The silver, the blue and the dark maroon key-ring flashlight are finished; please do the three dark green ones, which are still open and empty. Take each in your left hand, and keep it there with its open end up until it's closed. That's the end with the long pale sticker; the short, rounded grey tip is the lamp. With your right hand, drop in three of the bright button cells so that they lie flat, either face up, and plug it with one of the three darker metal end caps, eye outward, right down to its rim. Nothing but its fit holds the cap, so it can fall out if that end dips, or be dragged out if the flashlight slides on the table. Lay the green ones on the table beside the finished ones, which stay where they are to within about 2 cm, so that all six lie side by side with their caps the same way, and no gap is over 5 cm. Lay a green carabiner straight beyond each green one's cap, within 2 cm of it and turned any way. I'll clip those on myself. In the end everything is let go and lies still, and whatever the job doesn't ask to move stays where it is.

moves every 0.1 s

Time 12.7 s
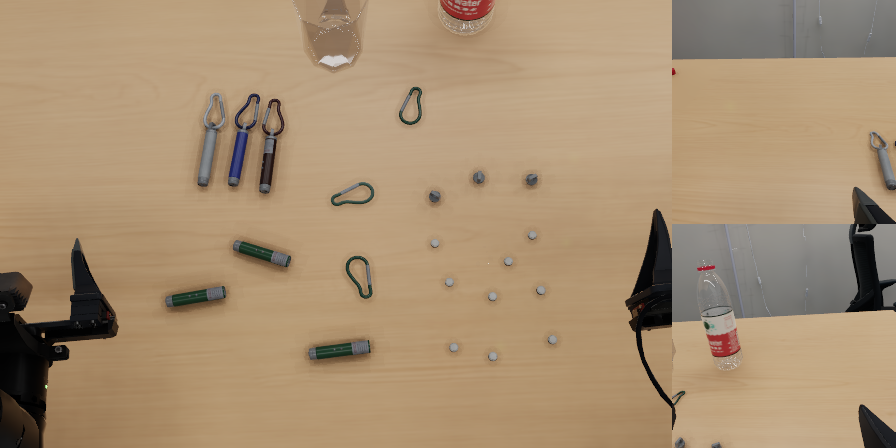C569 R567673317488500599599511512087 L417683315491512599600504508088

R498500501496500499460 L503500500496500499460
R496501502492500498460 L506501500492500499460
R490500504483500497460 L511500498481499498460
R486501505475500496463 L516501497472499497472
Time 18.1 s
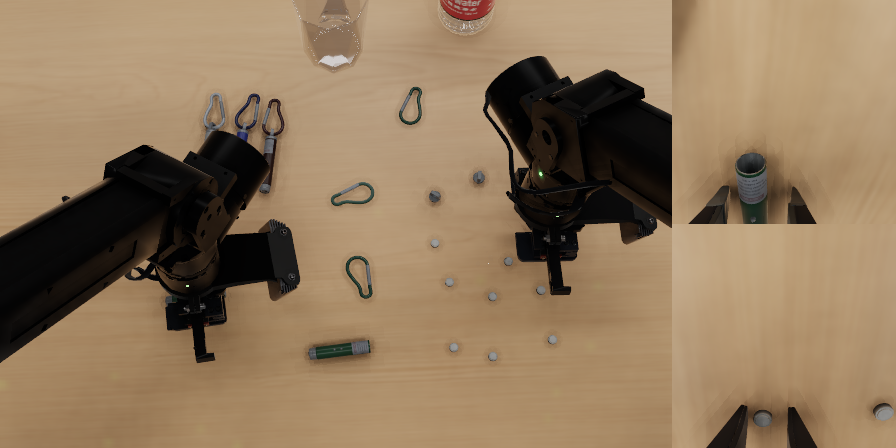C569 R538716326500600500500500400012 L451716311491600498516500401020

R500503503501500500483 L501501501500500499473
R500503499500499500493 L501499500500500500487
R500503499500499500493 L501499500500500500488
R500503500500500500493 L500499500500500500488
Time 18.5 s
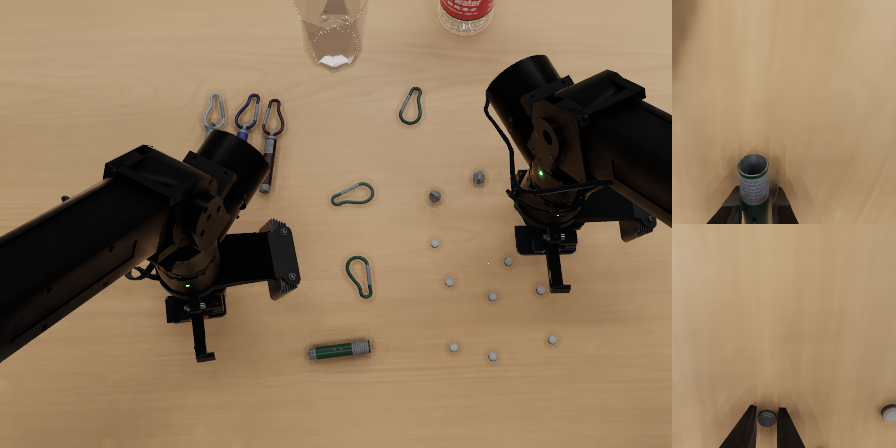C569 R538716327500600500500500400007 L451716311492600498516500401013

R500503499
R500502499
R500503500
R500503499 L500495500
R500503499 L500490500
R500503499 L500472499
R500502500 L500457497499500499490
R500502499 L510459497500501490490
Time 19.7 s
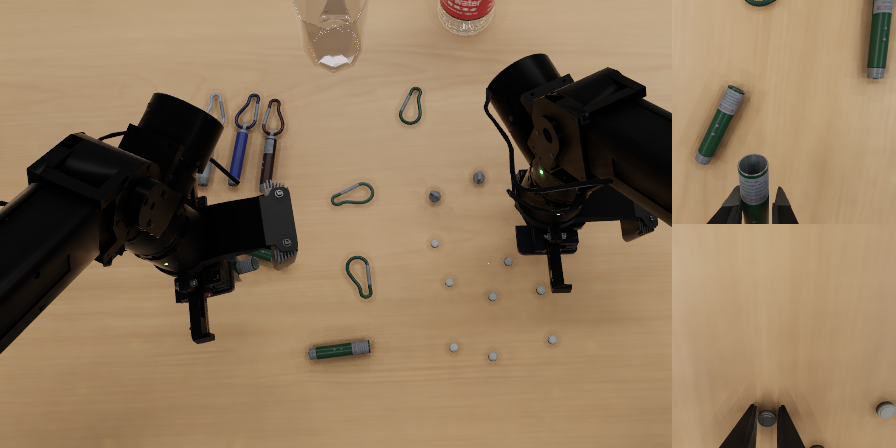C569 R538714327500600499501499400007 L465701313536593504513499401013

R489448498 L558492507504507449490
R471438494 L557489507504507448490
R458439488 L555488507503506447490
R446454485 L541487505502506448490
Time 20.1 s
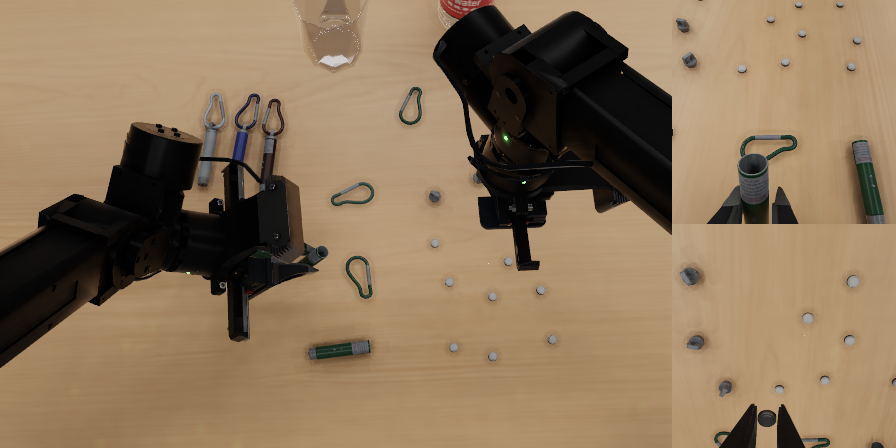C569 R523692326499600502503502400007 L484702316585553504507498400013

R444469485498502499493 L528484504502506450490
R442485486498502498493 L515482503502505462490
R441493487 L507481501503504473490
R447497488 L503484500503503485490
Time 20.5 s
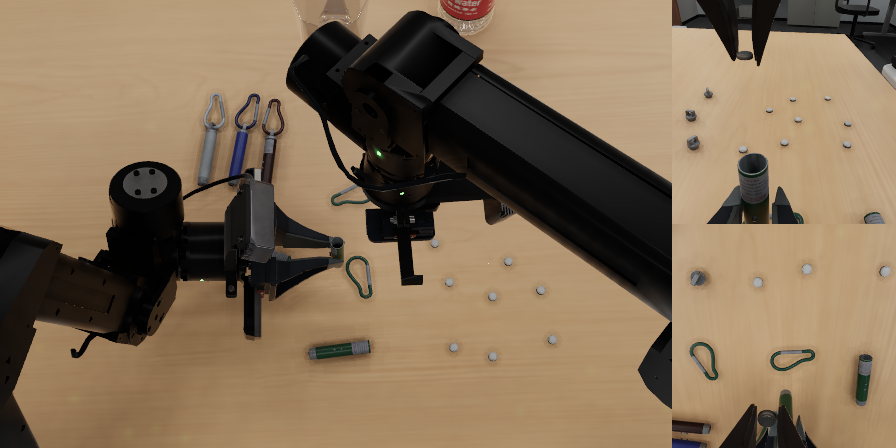C569 R499687320499600500503500400007 L489700317599512503503498400013

R452497490 L501489498501502494490
R471498494 L501493498
R486501496 L500497498
R498498499 L500498498
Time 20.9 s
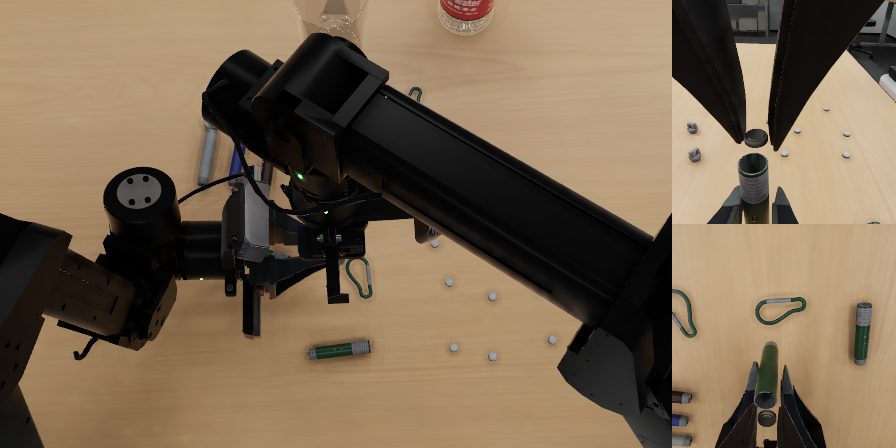C569 R488688318500600500502500400007 L489698317600509502502499400013

R501496500 L500498498
R502496499 L500498499
R501496500
R501496500
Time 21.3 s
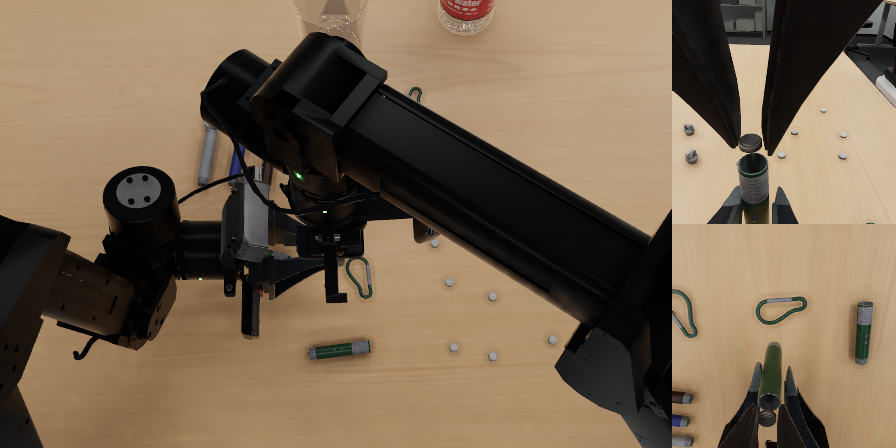C569 R488688318501600500501500400007 L489698317600509501501498400013

R501496499
R501497499
R501498500
R501498500
R500498500
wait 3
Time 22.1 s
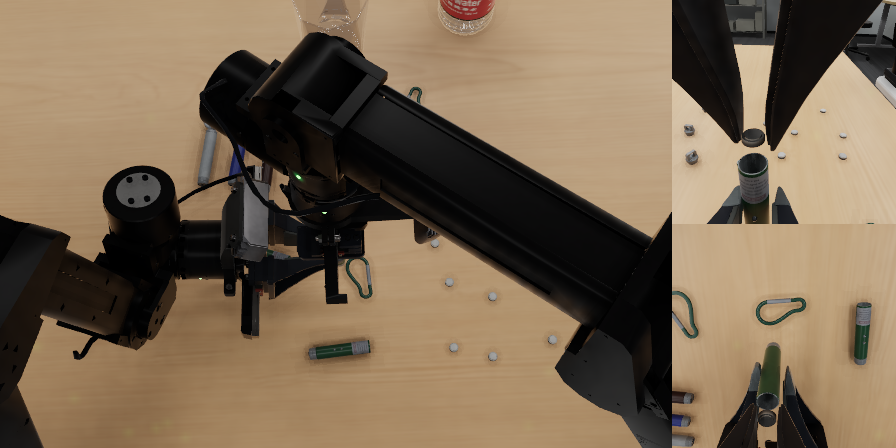C569 R488688318501600500501500400007 L489698317600509501501498400013

hold
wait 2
R500502500
R499505500500500501493
R498507501
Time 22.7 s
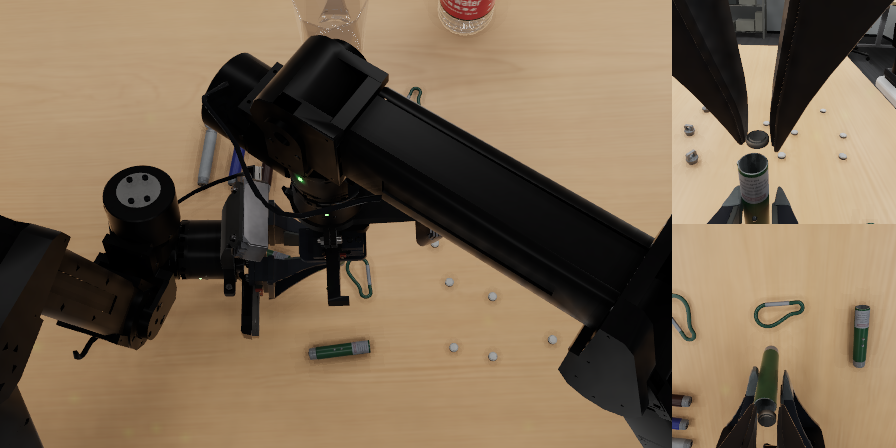C569 R488689317501600500501500400007 L489698317600509501501498400013

R498507501
R499505501
R499502501
hold
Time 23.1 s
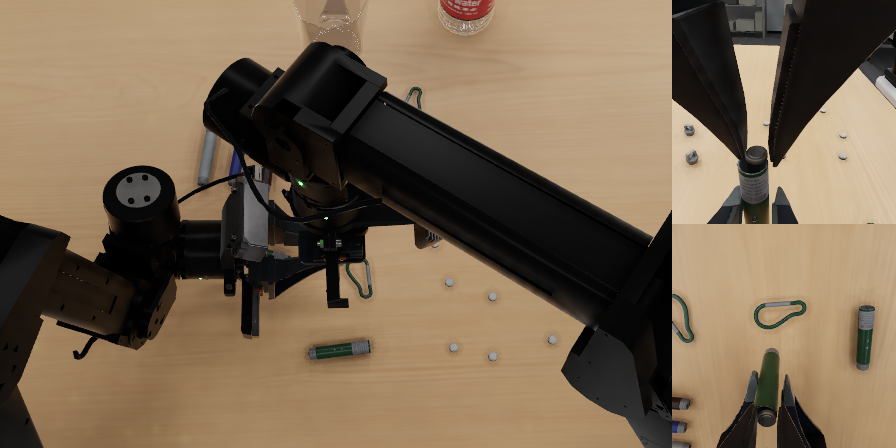C569 R488690318501600500501500400007 L489698317600509501501499400013

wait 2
R499500501500500501514
R499500500500500500510
R499500500499500500506
hold
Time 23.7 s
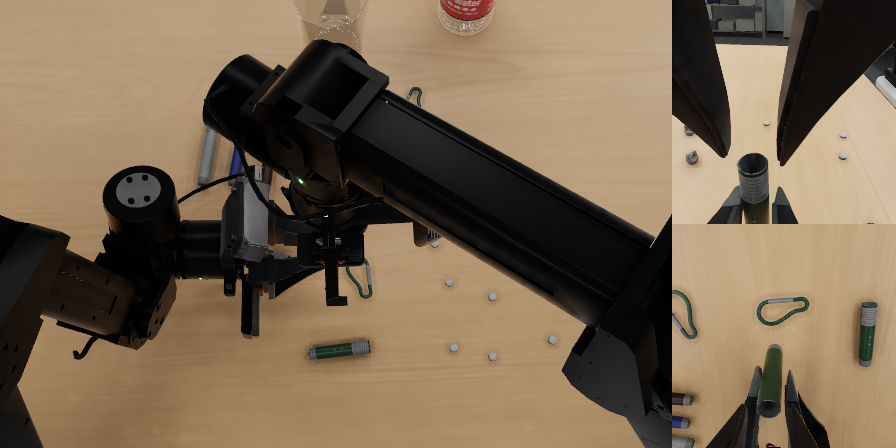C569 R487689318500600501501501400017 L489698317600509501501499400013

R500502499
R501503499
R501503500
R500502500
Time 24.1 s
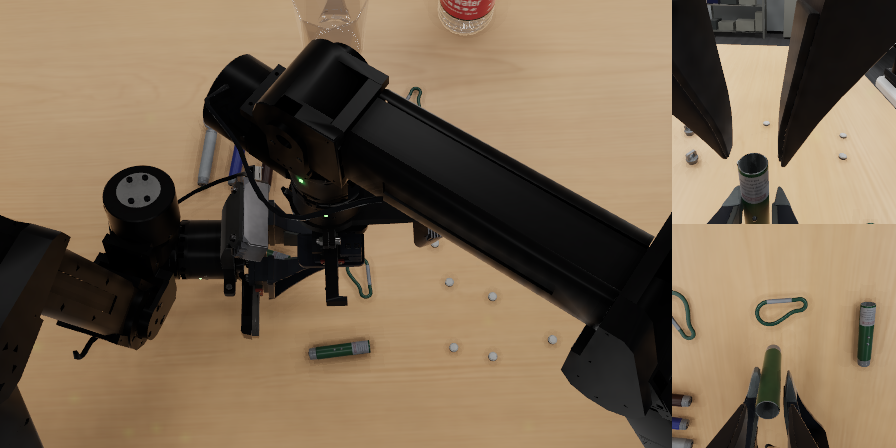C569 R488690318500600500501500400017 L489698317600509501501499400013

R500495500
R500488500
R504490500
R509497500
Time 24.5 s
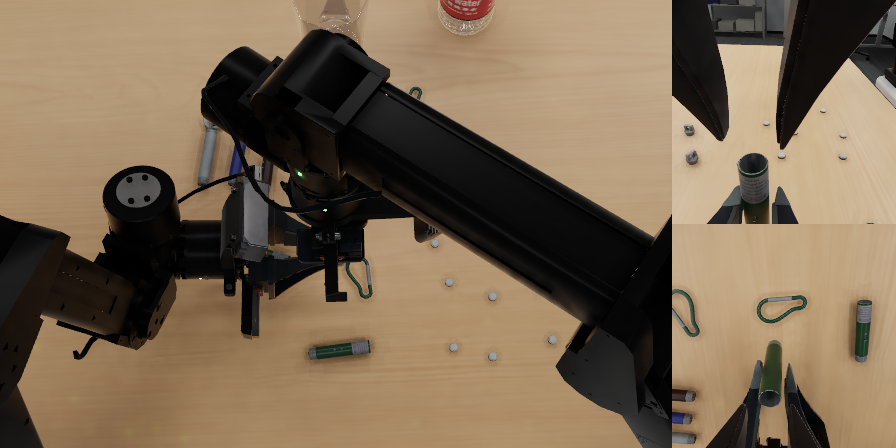C569 R488688318501600499500499400017 L489698317600509501501499400013

R525499506
R539497512
R548504516502499502500
R551514517503499502500
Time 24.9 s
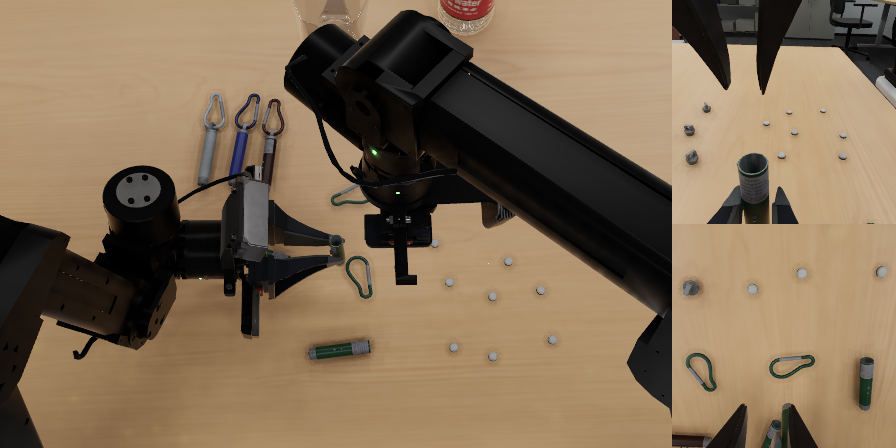C569 R505690322502600498499498400017 L489698317600509501501499400013

R535532513503498502500
R519545511503498502500
R504547508502498502500
R498542507503499502500
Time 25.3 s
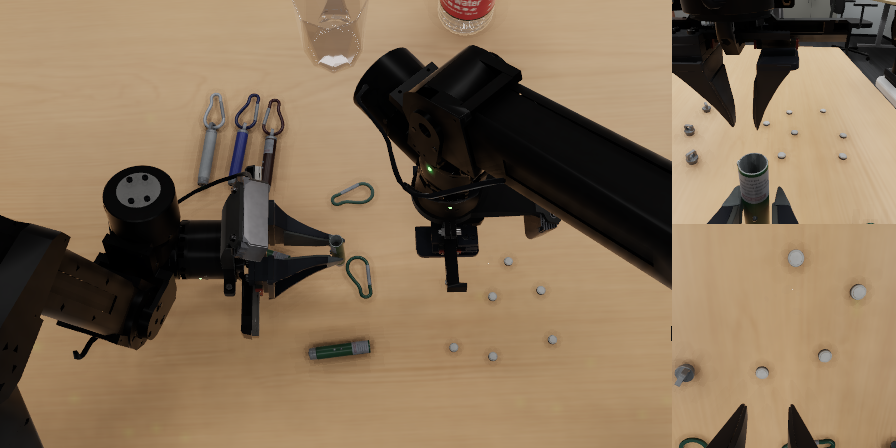C569 R513706324501600498500498400017 L489698317600509501501499400013

R496533505502499502500
R497526504
R498515504
R498510503
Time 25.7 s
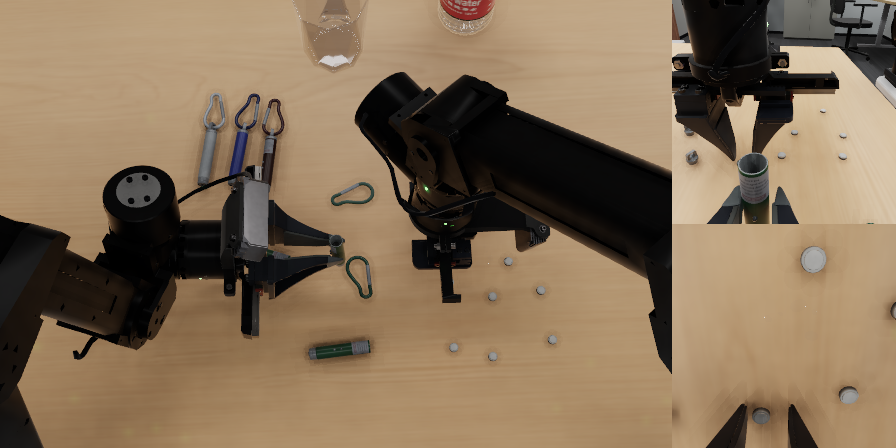C569 R513715325500600499500499400017 L489698317600509501501499400013

R499505502
R499502501
hold
hold
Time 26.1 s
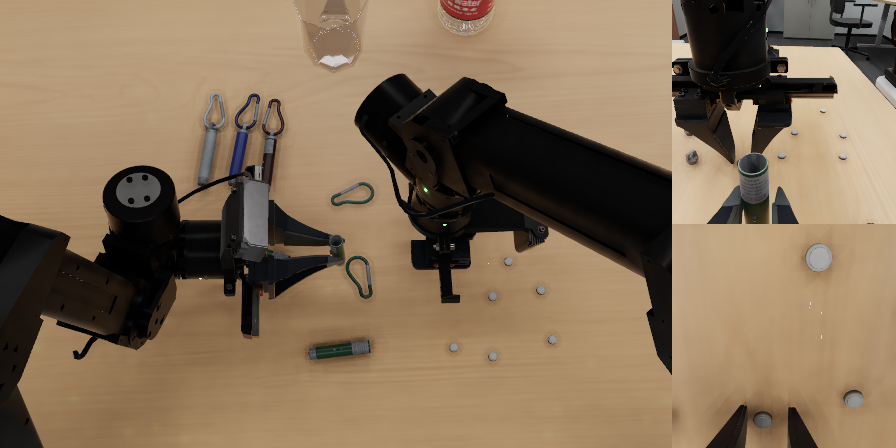C569 R513716325500600499500499400017 L489698317600509501501499400013

R500501501501499500483
R500501501501499500483
R500501499500500500493
R500501499500500500493
R500501499500500500493
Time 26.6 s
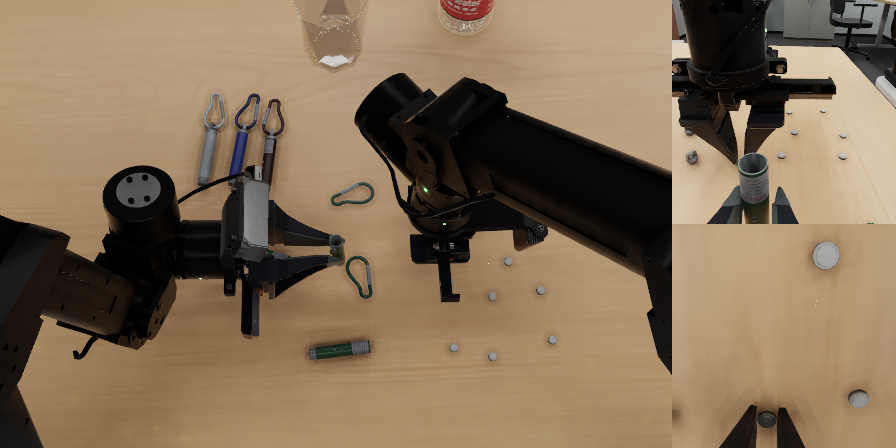C569 R512716325500600500500500400007 L489698317600509501501499400013

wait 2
R500493499
R500486499
R496465498
R490446499
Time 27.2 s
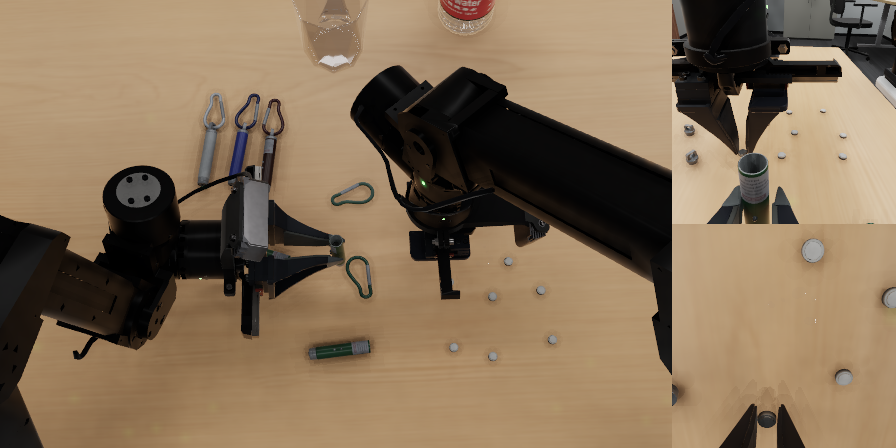C569 R511709325500600500501500400007 L489698317600509501501499400013

R473437493
R460438486
R453456482
R456473482498502498493
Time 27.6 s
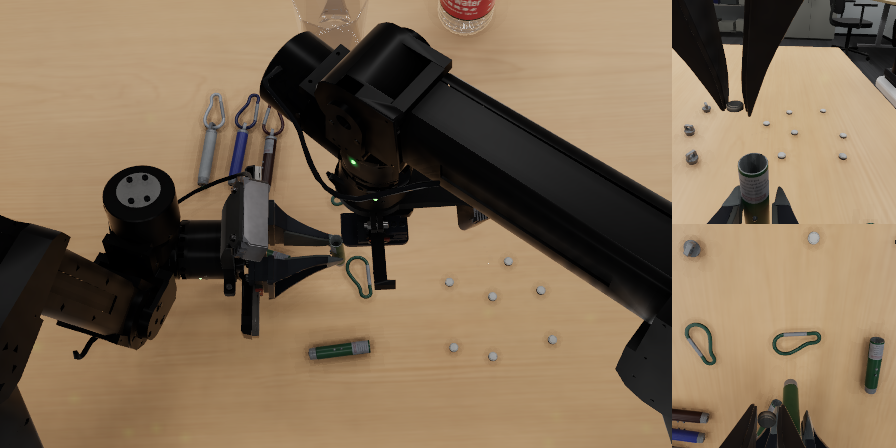C569 R494689320498600501503501400007 L489698317600509501501499400013

R472490488498502498493
R486499493
R497500499
R499498501
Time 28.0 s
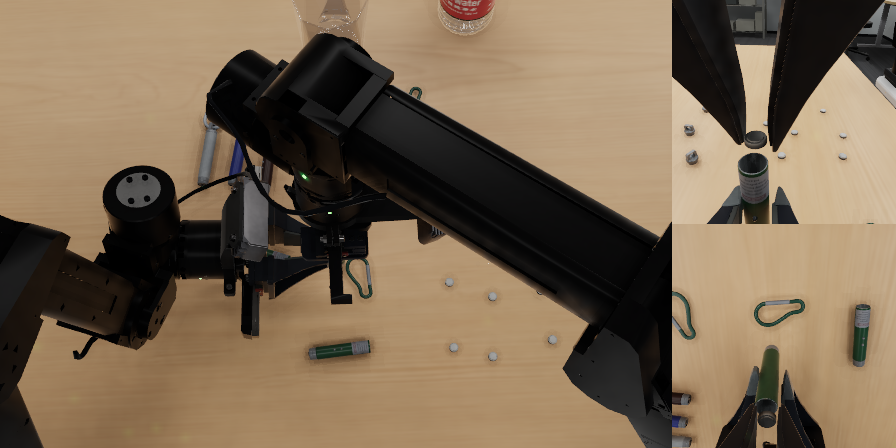C569 R488688318500600499502499400007 L489698317600509501501499400013

R500496501
R500496501
R500497501
R500497501
R500498501
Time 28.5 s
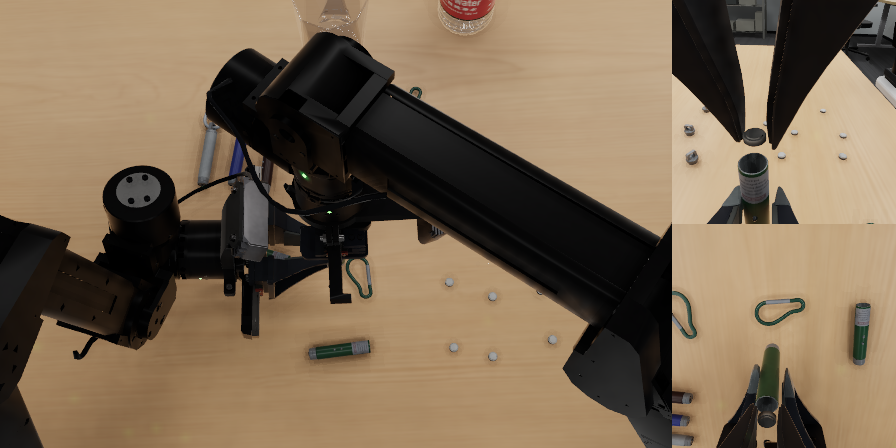C569 R488688318500600500501500400007 L489698317600509501501499400013

R500498501
hold
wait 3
R499503500
R498506501
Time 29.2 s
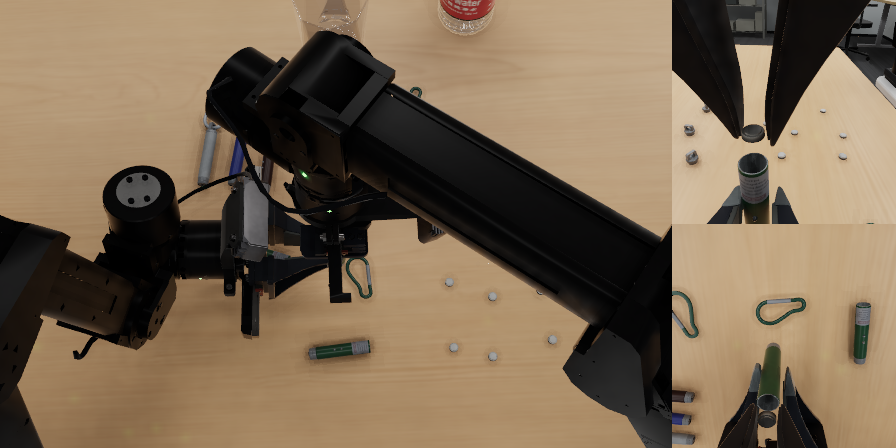C569 R488688318500600500501500400007 L489698317600509501501499400013

R498508501
R498508501
R499505500
R499502501
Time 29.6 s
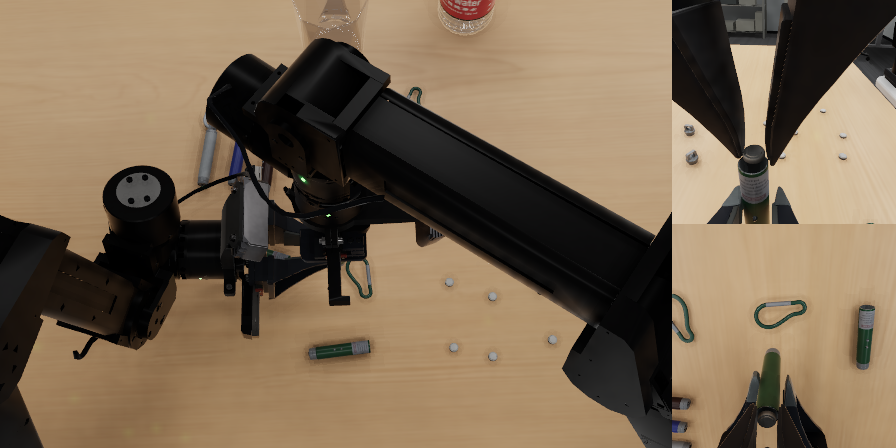C569 R488690318500600499501499400007 L489698317600509501501499400013

hold
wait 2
R499500500501500500514
R499500500501500500510
R500500500500500500506
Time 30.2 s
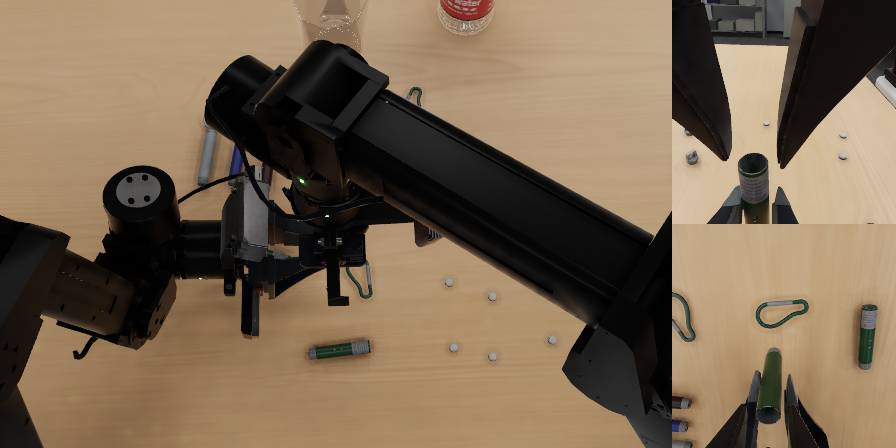C569 R488690318500600500501500400017 L489698317600509501501499400013

hold
hold
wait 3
R500494500
R500488499
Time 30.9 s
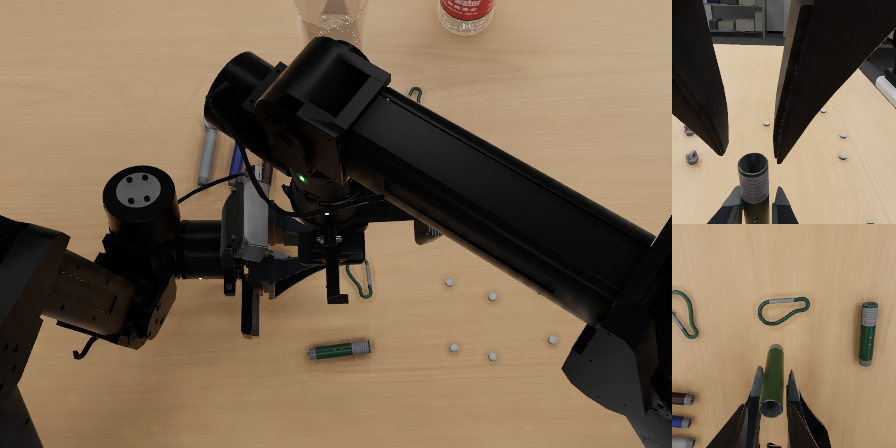C569 R487688318499600501501501400017 L489698317600509501501499400013

R504492498
R508499497
R525501495
R540498494
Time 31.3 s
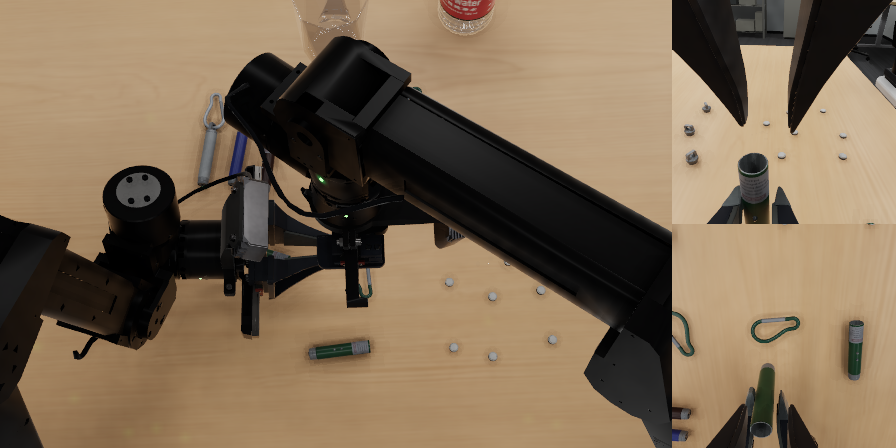C569 R495688316501600499500499400017 L489698317600509501501499400013

R551505495
R554516494
R541534496
R526546499
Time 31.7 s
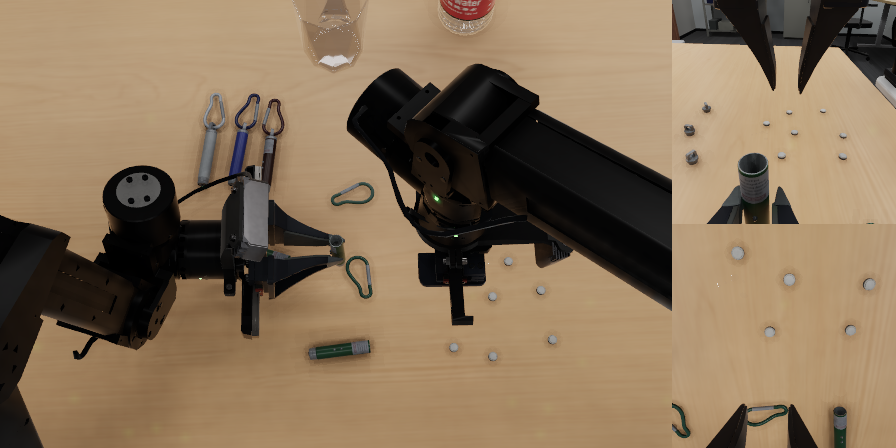C569 R515697314502600498499498400017 L489698317600509501501499400013

R509549503502498502500
R500543504502499502500
R495533505502499502500
R497527503
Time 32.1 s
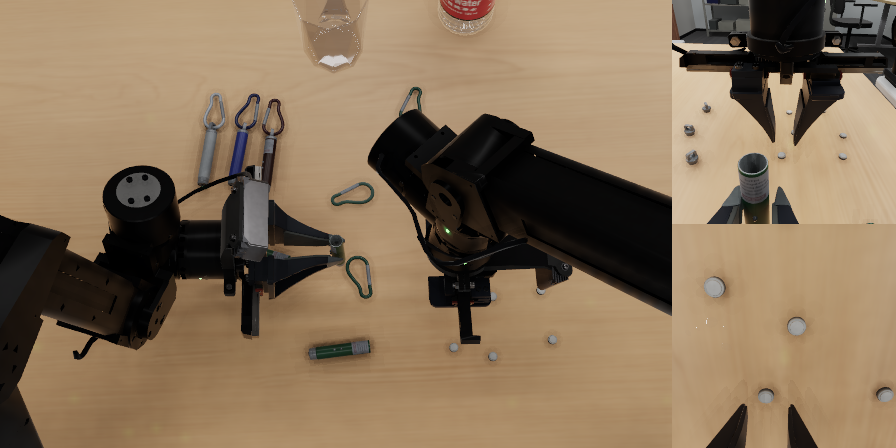C569 R516712314500600499500499400017 L489698317600509501501499400013

R498517502
R498511501
R499506500
R500504500
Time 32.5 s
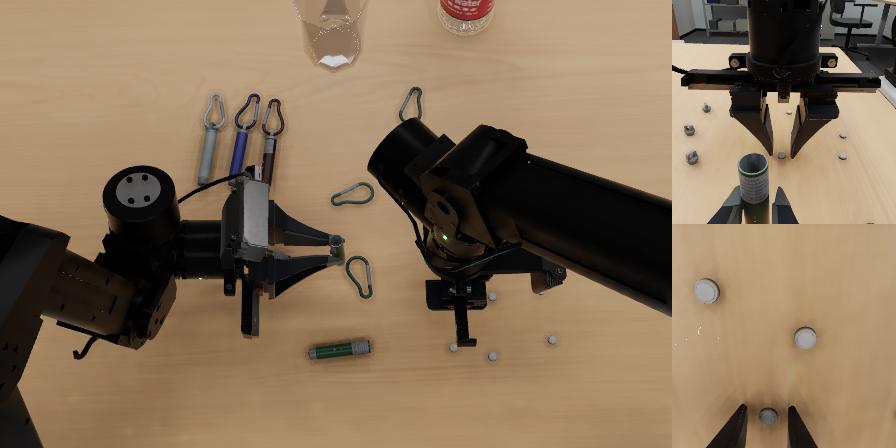C569 R516716315499600500500500400017 L489698317600509501501499400013

R500503499
R500502499
R500502499
R500502499
hold
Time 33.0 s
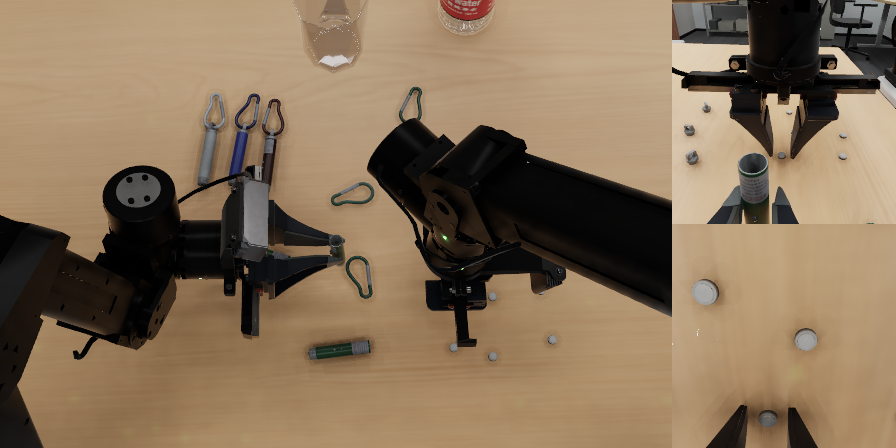C569 R516716315500600500500500400017 L489698317600509501501499400013

hold
hold
R500501500500500500483
R500501500500500500483
R501501499500500499493
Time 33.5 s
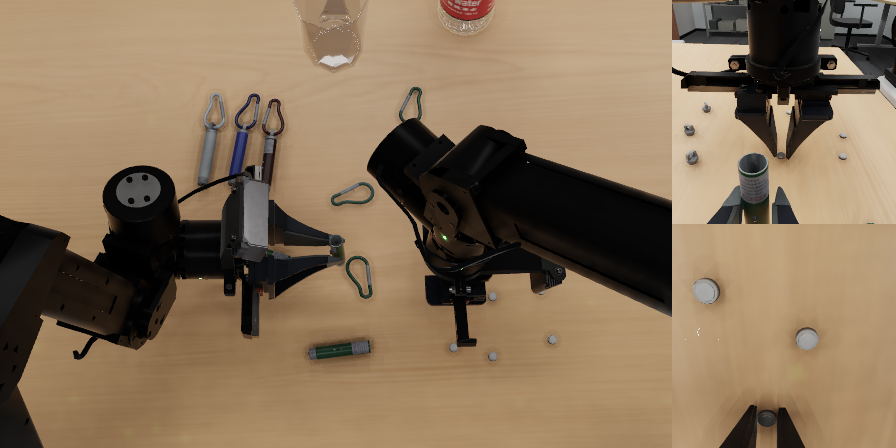C569 R516716315500600500500500400007 L489698317600509501501499400013

R501501499500500499493
R501501500500500500493
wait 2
R500492499
R501483499
R494461500
R486443503
R467437504
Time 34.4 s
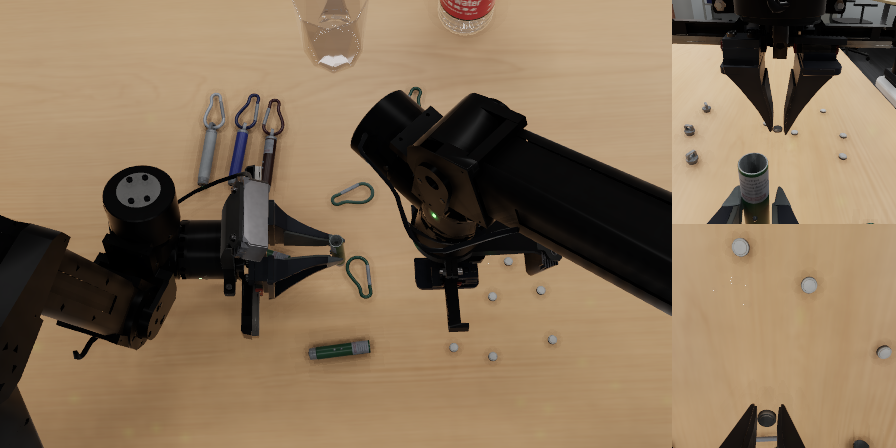C569 R511701316499600501502501400007 L489698317600509501501499400013

R454439503
R448460502
R452477501498502498493
R469492501498502498493
